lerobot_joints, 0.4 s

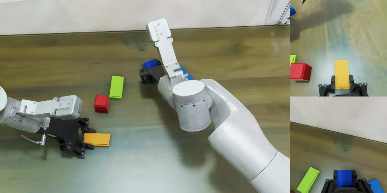R joints 31 10 -46 -82 51 41 -35, 571 -8 64, 74 23 -63, 29 -96 -1, 31. L joints -52 50 75 -70 -28 -6 -66, 411 158 15, -9 -71 -70, -99 13 0, 30. Camera 112 40 843, 44 -3 -90, -7 -100 0
{"right_j1.pos": 30.8, "right_j2.pos": 10.1, "right_j3.pos": -45.6, "right_j4.pos": -82.2, "right_j5.pos": 50.7, "right_j6.pos": 40.7, "right_j7.pos": -34.5, "right_grip.pos": 44, "left_j1.pos": -52.3, "left_j2.pos": 49.8, "left_j3.pos": 74.7, "left_j4.pos": -69.9, "left_j5.pos": -28.5, "left_j6.pos": -5.9, "left_j7.pos": -65.8, "left_grip.pos": 43}

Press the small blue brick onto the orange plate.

{"right_j1.pos": 34.2, "right_j2.pos": 18.1, "right_j3.pos": -51.6, "right_j4.pos": -88.9, "right_j5.pos": 50.0, "right_j6.pos": 43.9, "right_j7.pos": -19.7, "right_grip.pos": 27, "left_j1.pos": -52.3, "left_j2.pos": 49.8, "left_j3.pos": 74.7, "left_j4.pos": -69.9, "left_j5.pos": -28.5, "left_j6.pos": -5.9, "left_j7.pos": -65.8, "left_grip.pos": 28}
